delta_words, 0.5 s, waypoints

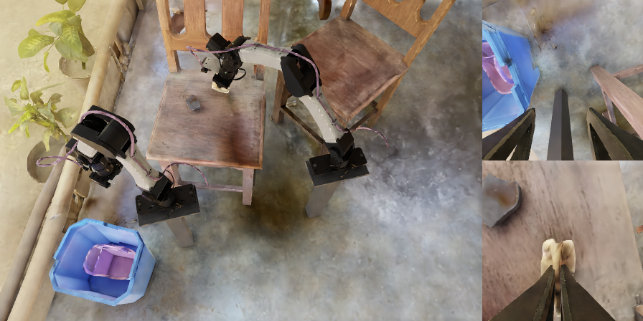R -81 1096 885, -30 94 14, 41 -1 91, 5. L -477 1196 527, -4 100 3, 44 -1 90, 50. Camera 1166, 0 89 45, 100 0 0

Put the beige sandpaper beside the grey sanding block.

R left 23 down 10 near 7 ccw 11 tipleft 1 close 3 L left 19 down 47 near 66 tipnear 1 ccw 5 close 5
